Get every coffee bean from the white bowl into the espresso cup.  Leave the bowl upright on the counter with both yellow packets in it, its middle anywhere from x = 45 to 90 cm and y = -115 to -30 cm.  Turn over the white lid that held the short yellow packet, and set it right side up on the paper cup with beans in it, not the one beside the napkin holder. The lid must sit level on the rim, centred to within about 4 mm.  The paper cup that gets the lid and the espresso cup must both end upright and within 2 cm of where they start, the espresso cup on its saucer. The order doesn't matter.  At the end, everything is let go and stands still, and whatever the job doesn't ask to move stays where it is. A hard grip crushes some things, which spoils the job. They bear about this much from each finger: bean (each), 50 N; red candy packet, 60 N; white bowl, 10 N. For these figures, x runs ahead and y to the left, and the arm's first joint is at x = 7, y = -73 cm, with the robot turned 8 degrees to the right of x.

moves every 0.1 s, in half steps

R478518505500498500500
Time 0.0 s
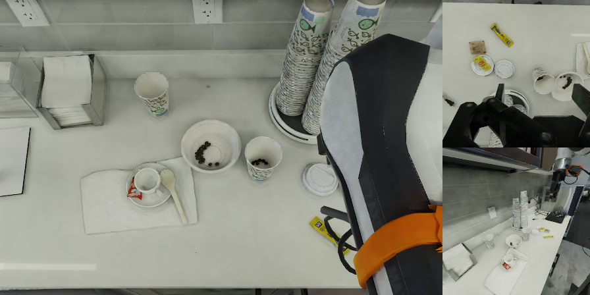C563 R548626307495600505400495499088e531553185

R453536510498496499500
R451536511
R436546517501494498489
R431550520503494500489
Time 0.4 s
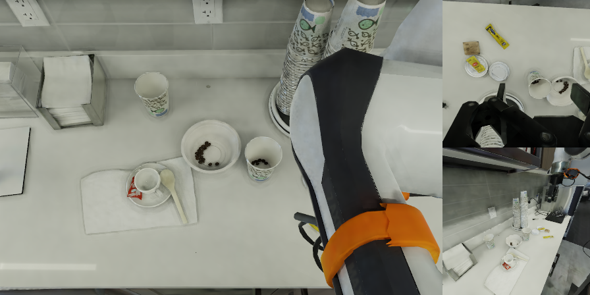C563 R542632308496600503400496496081e531553187

R422558520503494500492
R433548517
R432550518503498500493
R429550518503498500493
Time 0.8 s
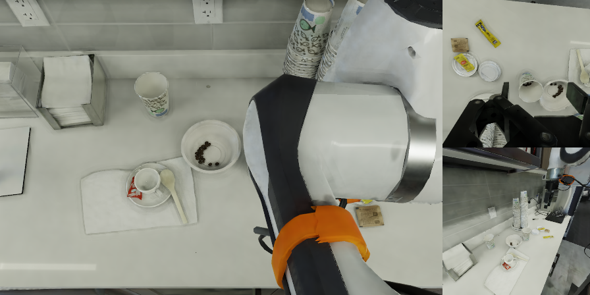C563 R532639310497600503400498492075e530553189

R422556520502496501493
R432548518
R429550518503496503494
R428550520503496503494
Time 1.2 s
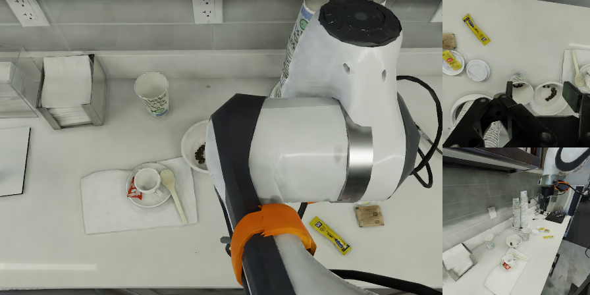C563 R523646312498600502401498488067e529553193

R421556519503496503495
R430546517
R431550520502498501493
R431552525502496501493
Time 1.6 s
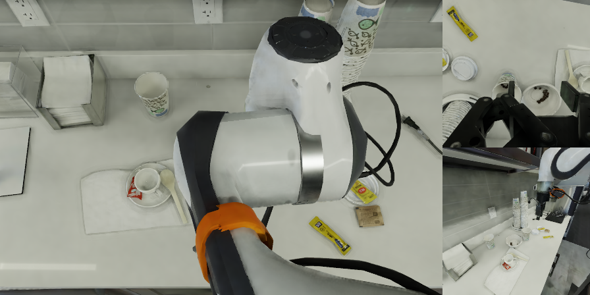C563 R513654314498600502401498485061e528553198

R426558529502496501493
R435550526
R440554536502496501493
R446554548501496498493
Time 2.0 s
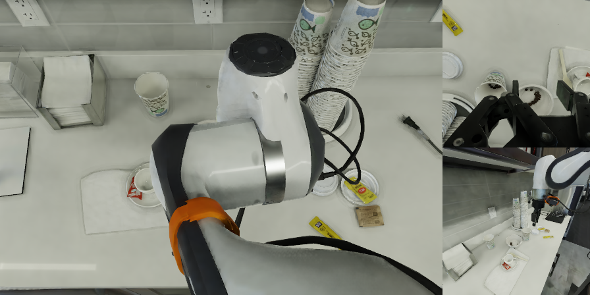C563 R504662317498600502402498482052e527553205

R445558561501494498495
R455548556
R461550567501496498493
R468552578501494498493
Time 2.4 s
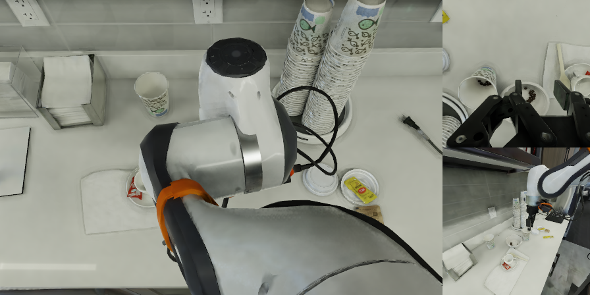C563 R498670323498600502402498478045e526555215

R470556588503494497495
R474548577
R474550580500494497494
R474552583500494497494
